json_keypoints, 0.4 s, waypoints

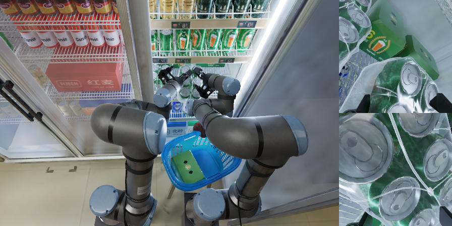R 663 -195 132, 72 36 -60, 22 69 69, 88. L 655 -113 148, 84 -37 -40, 6 -67 74, 88. Camera -135 -36 984, 54 0 -84, 3 -100 2
{"right": {"points": [577.3, -238.9, 203.7, 651.2, -232.4, 95.2, 675.3, -158.2, 169.4]}, "left": {"points": [554.0, -69.1, 195.3, 658.1, -149.2, 187.5, 652.0, -77.0, 107.9]}}

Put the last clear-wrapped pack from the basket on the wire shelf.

{"right": {"points": [590.4, -234.5, 201.6, 666.4, -225.9, 94.7, 687.7, -151.9, 169.9]}, "left": {"points": [566.2, -70.7, 189.4, 668.9, -152.6, 183.8, 665.4, -80.9, 103.7]}}
